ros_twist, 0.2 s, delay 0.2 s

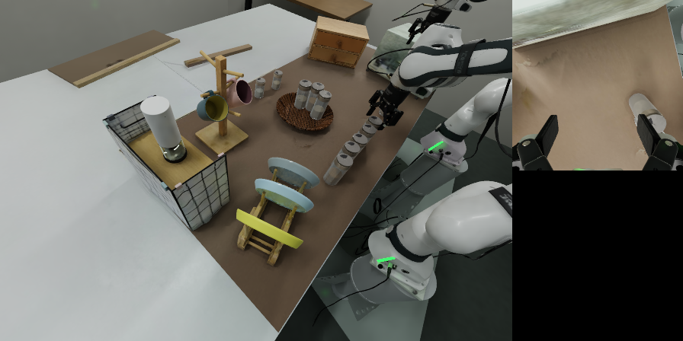R 395 -408 243, 0 0 -100, -92 39 0, 87. L 325 86 108, 0 2 -100, -79 61 1, 87. Camera 298 928 619, 32 -49 -81, -74 -66 11

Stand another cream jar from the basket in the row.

right_twist: {linear: {x: 0.000, y: 0.000, z: 0.000}, angular: {x: 0.00, y: 0.00, z: 0.00}}
right_gripper: {position: 0.087}
left_twist: {linear: {x: 0.089, y: 0.008, z: 0.129}, angular: {x: 0.00, y: 0.01, z: 0.47}}
left_gripper: {position: 0.088}
